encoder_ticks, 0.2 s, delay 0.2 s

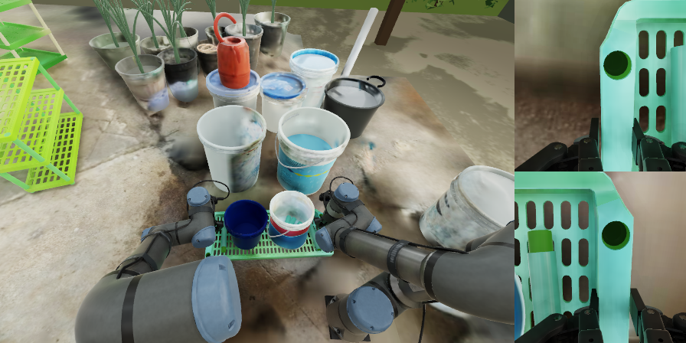R joints -61 -85 -145 -39 89 23, 344 -267 39, 3 0 -100, 10 -99 0, 28. L joints -73 -75 -152 -41 90 11, 291 258 38, 3 1 -100, 10 -99 -1, 28. Camera -119 49 976, 64 1 -77, 5 -100 3
1358,1085,397,1609,3064,2306,28,1222,1194,317,1581,3072,2171,28

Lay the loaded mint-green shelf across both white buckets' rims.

1359,1131,416,1549,3064,2313,0,1219,1237,348,1509,3071,2169,0
